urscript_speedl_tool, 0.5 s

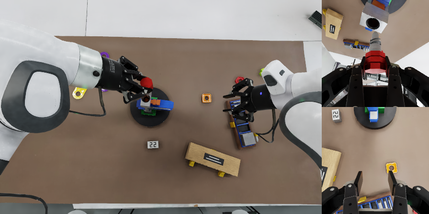R 250 563 102, -44 90 1, 10 4 99, 49. L -33 474 144, 67 74 3, -24 18 95, 37. Camera 765, 2 99 16, 100 -2 0

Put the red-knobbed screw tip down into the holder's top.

speedl(in_tool([0.000, 0.000, 0.000, 0.00, 0.00, 0.00]), a=5) # right
rq_move(114) # right
speedl(in_tool([0.005, -0.012, 0.000, -0.11, -0.04, 0.11]), a=5) # left
rq_move(254) # left
